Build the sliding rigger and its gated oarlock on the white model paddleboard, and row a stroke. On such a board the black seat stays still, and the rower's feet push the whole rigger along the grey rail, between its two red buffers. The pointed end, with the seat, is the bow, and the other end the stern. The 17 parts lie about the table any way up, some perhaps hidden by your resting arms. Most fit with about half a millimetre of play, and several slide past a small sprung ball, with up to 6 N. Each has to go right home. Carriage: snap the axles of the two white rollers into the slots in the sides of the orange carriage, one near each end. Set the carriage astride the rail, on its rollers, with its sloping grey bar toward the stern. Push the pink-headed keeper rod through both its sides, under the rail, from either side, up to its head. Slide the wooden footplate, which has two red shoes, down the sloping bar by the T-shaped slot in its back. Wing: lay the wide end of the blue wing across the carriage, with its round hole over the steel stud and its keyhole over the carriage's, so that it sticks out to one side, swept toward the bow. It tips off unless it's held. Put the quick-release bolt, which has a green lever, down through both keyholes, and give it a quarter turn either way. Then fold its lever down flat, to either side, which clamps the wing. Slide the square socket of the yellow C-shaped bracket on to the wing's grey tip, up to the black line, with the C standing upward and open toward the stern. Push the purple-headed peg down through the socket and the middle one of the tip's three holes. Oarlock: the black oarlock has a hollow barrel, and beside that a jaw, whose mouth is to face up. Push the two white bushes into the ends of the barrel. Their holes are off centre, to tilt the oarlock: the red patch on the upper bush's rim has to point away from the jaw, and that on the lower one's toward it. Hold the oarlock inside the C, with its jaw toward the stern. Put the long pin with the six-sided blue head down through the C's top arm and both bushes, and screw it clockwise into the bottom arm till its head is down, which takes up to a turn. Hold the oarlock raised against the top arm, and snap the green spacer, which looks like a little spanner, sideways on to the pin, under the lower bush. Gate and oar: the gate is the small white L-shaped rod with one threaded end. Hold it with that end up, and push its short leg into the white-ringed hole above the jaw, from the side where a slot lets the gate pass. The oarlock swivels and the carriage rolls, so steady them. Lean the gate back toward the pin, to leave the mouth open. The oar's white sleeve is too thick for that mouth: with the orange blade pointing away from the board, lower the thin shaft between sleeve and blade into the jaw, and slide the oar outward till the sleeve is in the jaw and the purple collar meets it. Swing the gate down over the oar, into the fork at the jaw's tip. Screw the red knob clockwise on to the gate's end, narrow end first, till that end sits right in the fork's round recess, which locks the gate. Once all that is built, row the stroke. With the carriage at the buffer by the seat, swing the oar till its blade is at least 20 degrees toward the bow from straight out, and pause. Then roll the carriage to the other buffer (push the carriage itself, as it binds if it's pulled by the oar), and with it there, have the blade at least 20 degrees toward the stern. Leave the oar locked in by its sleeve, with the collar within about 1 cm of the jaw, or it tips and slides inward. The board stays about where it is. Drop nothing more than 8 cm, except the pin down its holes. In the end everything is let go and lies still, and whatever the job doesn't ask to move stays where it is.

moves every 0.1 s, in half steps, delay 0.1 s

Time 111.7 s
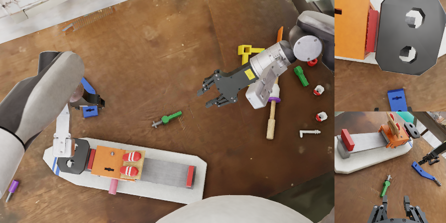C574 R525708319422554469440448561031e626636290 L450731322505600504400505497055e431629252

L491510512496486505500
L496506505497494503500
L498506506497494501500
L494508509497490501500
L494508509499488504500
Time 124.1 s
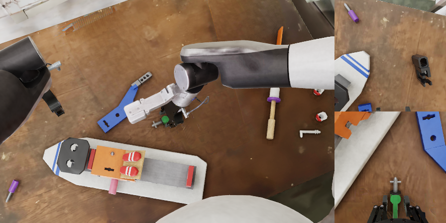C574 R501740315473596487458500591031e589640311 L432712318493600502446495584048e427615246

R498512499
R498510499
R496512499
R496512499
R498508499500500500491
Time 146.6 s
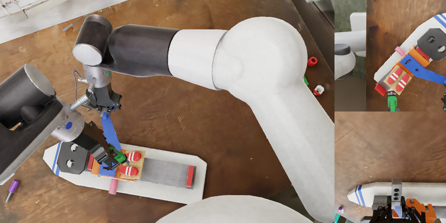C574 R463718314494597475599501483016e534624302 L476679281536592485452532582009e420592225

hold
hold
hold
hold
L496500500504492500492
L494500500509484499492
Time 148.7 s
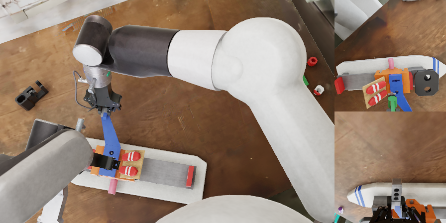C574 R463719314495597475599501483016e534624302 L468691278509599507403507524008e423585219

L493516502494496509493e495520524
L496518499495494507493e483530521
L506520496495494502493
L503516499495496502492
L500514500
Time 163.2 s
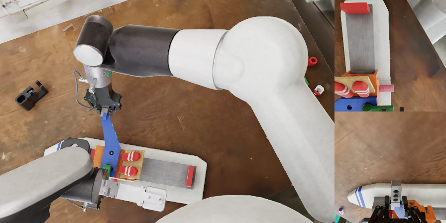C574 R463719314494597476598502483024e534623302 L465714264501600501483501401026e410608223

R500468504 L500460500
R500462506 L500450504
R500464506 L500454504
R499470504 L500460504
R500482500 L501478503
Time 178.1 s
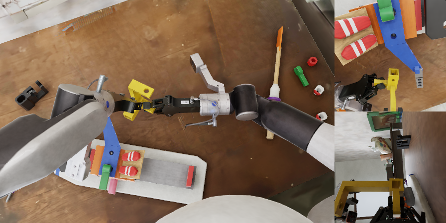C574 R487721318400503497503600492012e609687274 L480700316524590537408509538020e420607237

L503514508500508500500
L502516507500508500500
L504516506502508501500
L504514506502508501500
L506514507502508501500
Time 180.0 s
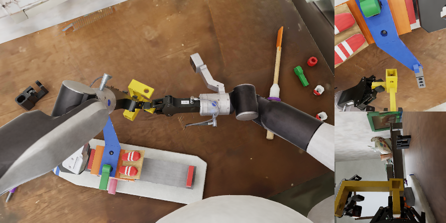C574 R487721318400503497503600492012e609687274 L481703319527589537412507547020e421610239

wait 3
L502510505
L505518509
L507526509
L506526511498498499500
L504520506
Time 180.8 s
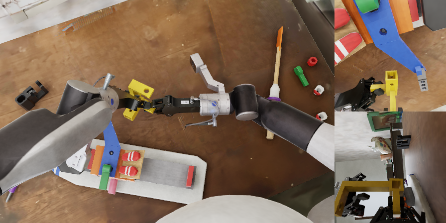C574 R487721318400503497503600492012e609687274 L482708321527589537412507546020e422612241

L504516506
L504514506
L505514504
L503510503
L503510503
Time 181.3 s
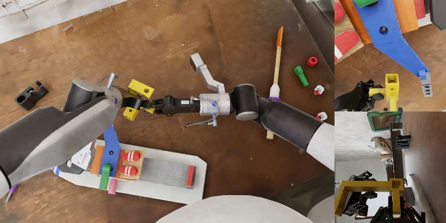C574 R487721318400503497503600492012e609687274 L483711322527589537411508546020e424614244

L502510505
L503510503
L502506501500500500495
L502504501500500500495
L499502502500500500482
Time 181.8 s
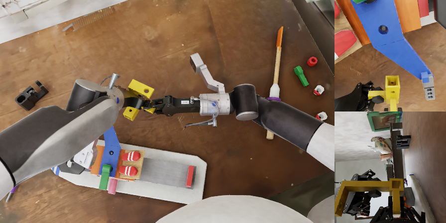C574 R487721318400503497503600492012e609687274 L484713323527589537412508546015e425616245

L499502502500500500485
R500500500500500500514 L500500500500500500489
R500500500500500500510 L500500500500500500489
R500500500500500500507 L500500500500500500489
hold
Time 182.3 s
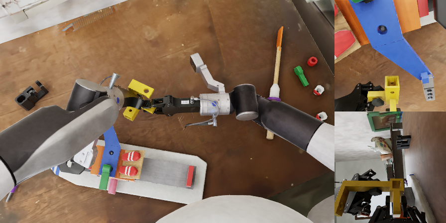C574 R487721318400503497503600492021e610686273 L484714323527589537412507546012e425616245

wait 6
R513500499
R528498500
R540500501
R547500501
R547496506506498496500
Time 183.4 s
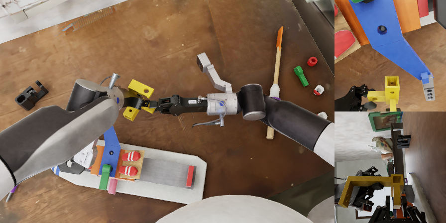C574 R493720318400502497503600492021e613684273 L484714323527589537412507546012e425616245

R546492509509498493500
R540478518516496487500
R538470524523492481500
R535462531528492479500
R534460533530492479500
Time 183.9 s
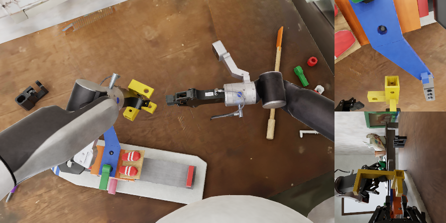C574 R505715323401516493515599507021e621674276 L484714323527589537412507546012e425615245

R528464526526492482500 L494474509500498500490
R525470525522494483500 L489450517502494501490
R514482514513496490500 L478436534506488502490
R504492506 L469442540506484502490
L475458531504488501490
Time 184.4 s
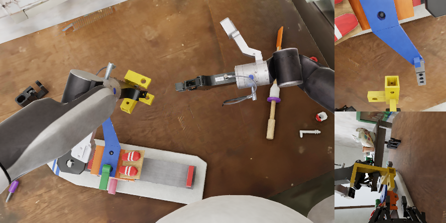C574 R509709327404527492525594522021e625666279 L481703328524589540408506540012e425612244

L469476540503484503490
L460486553505478504490
L467490545505482504490
L473514535504484501490
L476530534504486501490
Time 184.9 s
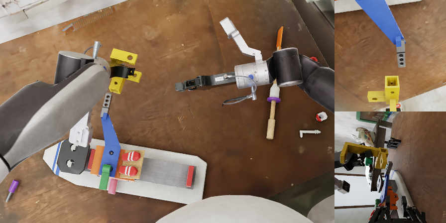C574 R509709327404528492525594523021e625666279 L473700340515587547403503525012e427612246

L477536525501488503490
L487522516499492502490
L491522507
L490524503500496500490e495522502
L490526498e493522502
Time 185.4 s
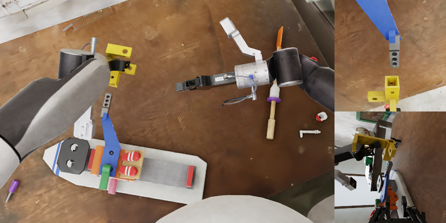C574 R509709327404528492525594523021e625666279 L470706344511587548402502519012e429616248

L492520499500496500490
L491516501
L494514500
L496510494
L495506490
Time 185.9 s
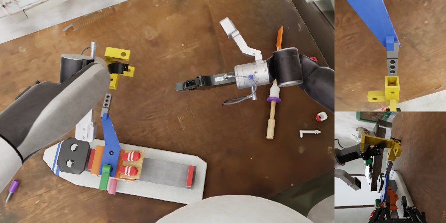C574 R509709327404528492525594523021e625666279 L469709344510587549402502517012e428619248

L493506486500498500490
L493504491
L496502494
L495500496
L494500498
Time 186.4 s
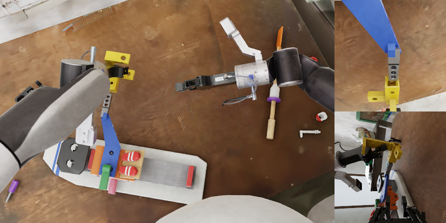C574 R509709327404528492525594523021e625666279 L468710342510587549401502517012e427619248

L496500500
L496498500
L496498500
L496500500
L496500500
L496500500
L496500500
L496500500
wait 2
L496498499
L497498497501498503490
L500502496
L502502494499500502490
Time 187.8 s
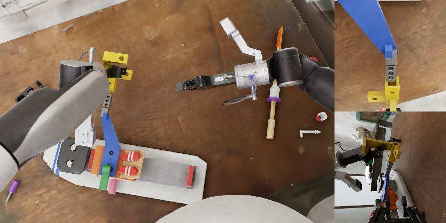C574 R509709327404528492525594523021e625666279 L467710341508586550401501516012e427618247

L501502492
L504500491
L501500492
L498500493
L499502491
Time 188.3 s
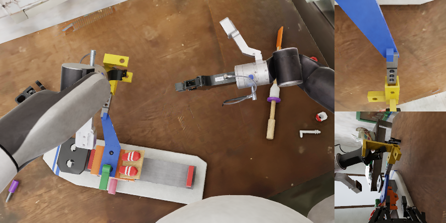C574 R509709327404528492525594523021e625666279 L467710340508587549401500515012e426618247

L501500492
L502500494
hold
hold
hold
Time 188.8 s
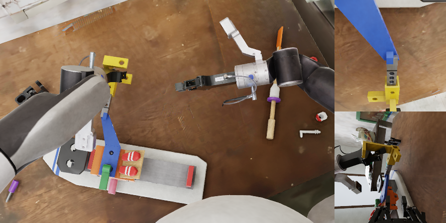C574 R509709327404528492525594523021e625666279 L467710339508587549401500516012e425618246

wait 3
L498500493
L497500486
L495500481
L495500479
L497500481
L498500484
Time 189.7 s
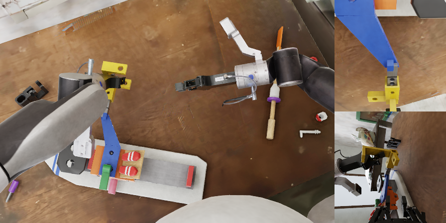C574 R509709327404528492525594523021e625666279 L466710335508587549401500516012e423617244

L498500488
L498500488
L497500486
L498500488
L498500493
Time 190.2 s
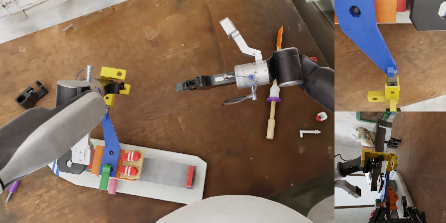C574 R509709327404528492525594523021e625666279 L466710331508587549401500516012e421616242

L500500496
L500500496
L500500496
hold
hold
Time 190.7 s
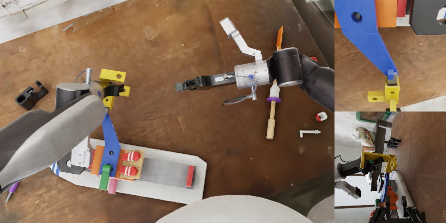C574 R509709327404528492525594523021e625666279 L466710330508587549401500516012e420616241

hold
hold
L499500502500500500514
L499500502500500500509
L500500500500500500506
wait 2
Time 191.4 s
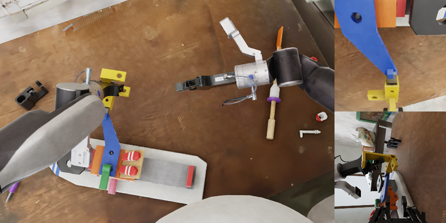C574 R509709327404528492525594523021e625666279 L466710330508587549401500516020e420615240

hold
L498490493
L497478486
L495468481
L492466476499502502500
L473476466497506503509
L456490455495510502509
